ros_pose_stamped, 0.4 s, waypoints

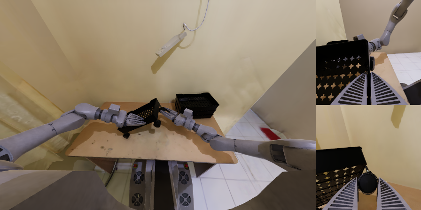R 389 -20 171, 59 81 4, 79 -56 -25, 44. L 250 116 206, 1 -95 -30, -100 1 -8, 6. Base. Camera -108 24 670, 75 0 -67, 0 -100 0
right_pose: {position: {x: 0.3888, y: -0.0199, z: 0.1705}, orientation: {x: -0.654, y: -0.233, z: -0.595, w: 0.405}}
right_gripper: {position: 0.0444}
left_pose: {position: {x: 0.2498, y: 0.1164, z: 0.2065}, orientation: {x: 0.551, y: -0.591, z: 0.437, w: 0.396}}
left_gripper: {position: 0.0056}
base: {forward: 0.0000, left: 0.0000, turn_left: 0.000}

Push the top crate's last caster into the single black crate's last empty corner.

right_pose: {position: {x: 0.3980, y: -0.0061, z: 0.1926}, orientation: {x: -0.632, y: -0.266, z: -0.603, w: 0.408}}
right_gripper: {position: 0.0238}
left_pose: {position: {x: 0.2503, y: 0.1163, z: 0.2069}, orientation: {x: 0.551, y: -0.591, z: 0.437, w: 0.395}}
left_gripper: {position: 0.0000}
base: {forward: -0.0002, left: 0.0000, turn_left: 0.000}
